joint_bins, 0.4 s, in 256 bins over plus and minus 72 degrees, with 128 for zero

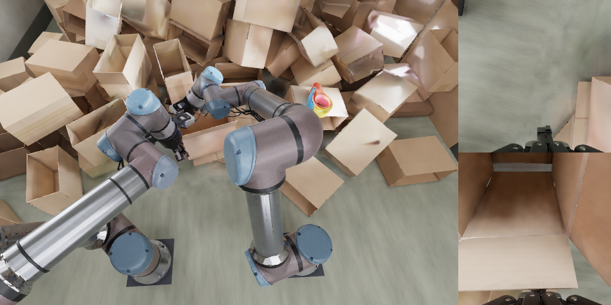R joints 107 -64 93 -121 -49 -86, 516 204 279, -17 65 -74, -97 -26 1, 0. L joints 48 -116 126 -109 -96 33, 325 126 362, 5 -20 -98, 97 26 0, 0. Camera -133 -23 1119, 52 -1 -86, -5 -100 -1

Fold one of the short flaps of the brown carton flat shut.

124 127 129 132 128 123 1 128 128 128 128 128 128 0
